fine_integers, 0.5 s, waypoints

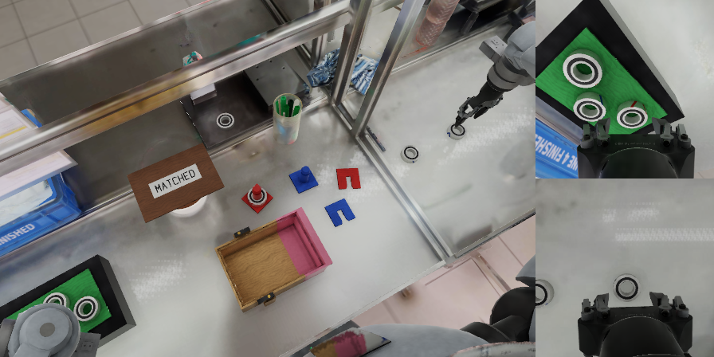R 426 -672 64, 0 0 -100, 0 -100 0, 63. L 344 508 131, 25 43 -87, -86 50 0, 64. Camera 129 85 988, 37 -17 -91, -42 -91 0
42613,-67197,6433,-31392,-64,29,6330,34447,50784,13120,-13330,23156,3499,6433

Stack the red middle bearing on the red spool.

42574,-67192,6429,-31398,-58,53,6381,34950,52218,10841,-13316,23123,3629,3986
